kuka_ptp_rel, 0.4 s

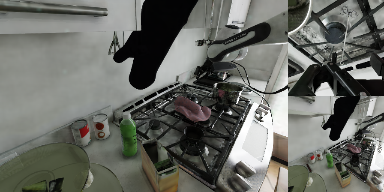R joints -19 15 -9 -102 5 145 -2, 661 -343 203, 41 -22 -88, 48 88 0, 60. Camera 274 561 503, 65 -62 -43, -69 -72 -1

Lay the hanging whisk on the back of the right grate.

PTP_REL {A1 0.03, A2 -0.23, A3 -0.03, A4 -0.32, A5 -0.05, A6 0.19, A7 0.07}
GRIP(60.3)
